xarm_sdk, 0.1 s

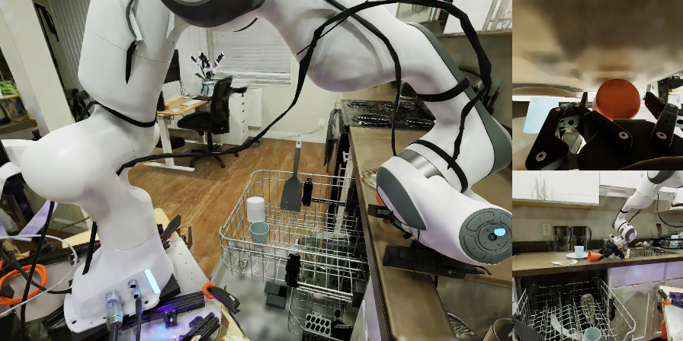R 564 -287 25, 66 53 -53, -63 78 0, 88. Camera -24 -490 410, 52 72 -46, 81 -59 0
arm.set_servo_cartesian([564.1, -287.3, 25.0, 179.6, 58.3, -141.5])
arm.set_gripper_position(845)

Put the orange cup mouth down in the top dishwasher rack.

arm.set_servo_cartesian([564.1, -287.4, 25.4, 179.7, 58.3, -141.4])
arm.set_gripper_position(811)
